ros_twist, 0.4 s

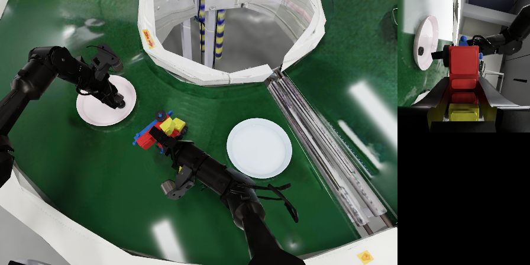R 408 66 148, 37 92 -8, -17 15 97, 31. L 539 248 52, 35 -21 -91, 58 82 3, 37. Camera 168 -115 748, 41 13 -90, 27 -96 -1

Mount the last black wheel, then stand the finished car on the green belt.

right_twist: {linear: {x: 0.000, y: 0.000, z: 0.000}, angular: {x: 0.00, y: 0.00, z: 0.00}}
right_gripper: {position: 0.000}
left_twist: {linear: {x: -0.011, y: -0.005, z: -0.008}, angular: {x: 0.02, y: 0.02, z: -0.01}}
left_gripper: {position: 0.037}
